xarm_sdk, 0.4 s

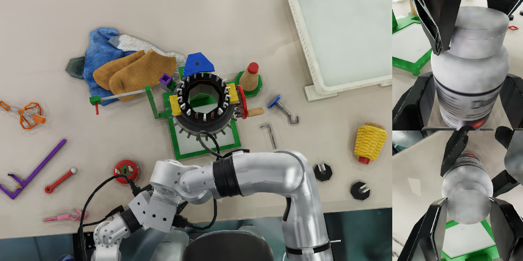R 191 78 101, 0 -1 -100, 34 94 -1, 38. L 193 76 45, 51 -83 -21, -85 -52 0, 56. Camera 90 39 927, 26 -1 -96, -4 -100 0
right.set_servo_cartesian([190.9, 78.4, 101.5, -179.6, 0.1, 160.1])
right.set_gripper_position(392)
left.set_servo_cartesian([192.8, 76.3, 45.2, 179.3, -77.7, -57.7])
left.set_gripper_position(581)

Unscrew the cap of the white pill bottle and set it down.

right.set_servo_cartesian([190.9, 78.3, 101.5, -179.5, -0.2, 179.5])
right.set_gripper_position(0)
left.set_servo_cartesian([193.1, 76.5, 45.2, 179.3, -77.7, -57.6])
left.set_gripper_position(162)
